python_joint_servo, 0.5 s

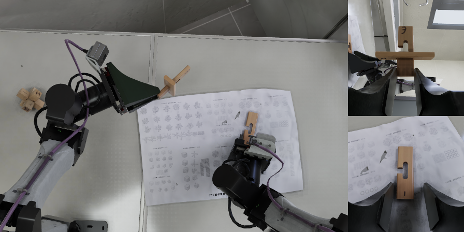R joints 57 91 22 20 59 43, 259 -156 23, 90 -19 -39, -19 -98 2, 48. L joints -10 89 39 49 54 -90, 332 94 233, 45 -89 -1, 2 0 100, 27. Camera 146 42 1028, 17 1 -99, 4 -100 0
right.servo_j([0.990, 1.594, 0.392, 0.341, 1.030, 0.759])
right.gripper.move(0.048)
left.servo_j([-0.170, 1.549, 0.677, 0.854, 0.938, -1.577])
left.gripper.move(0.027)

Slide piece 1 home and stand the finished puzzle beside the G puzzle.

right.servo_j([0.992, 1.596, 0.403, 0.346, 1.035, 0.762])
right.gripper.move(0.005)
left.gripper.move(0.000)
